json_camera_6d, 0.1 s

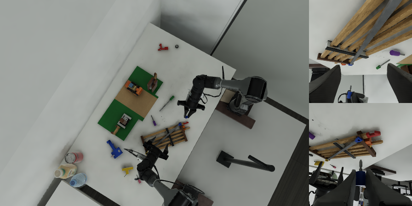R 172 65 1330, -22 77 60, 98 19 11, 13. L 33 214 1354, 37 -47 80, -84 -53 8, 69. Camera 1440, 0 -17 -99
{"right": {"position": [0.172, 0.065, 1.330], "rotation": [0.033, -0.606, 0.795, 0.976, 0.192, 0.106], "gripper": 0.013}, "left": {"position": [0.033, 0.214, 1.354], "rotation": [-0.385, 0.706, 0.595, -0.844, -0.530, 0.083], "gripper": 0.069}}

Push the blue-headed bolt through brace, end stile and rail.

{"right": {"position": [0.157, 0.088, 1.350], "rotation": [0.122, -0.558, 0.821, 0.982, 0.186, -0.020], "gripper": 0.000}, "left": {"position": [0.032, 0.214, 1.354], "rotation": [-0.387, 0.704, 0.595, -0.843, -0.532, 0.081], "gripper": 0.070}}
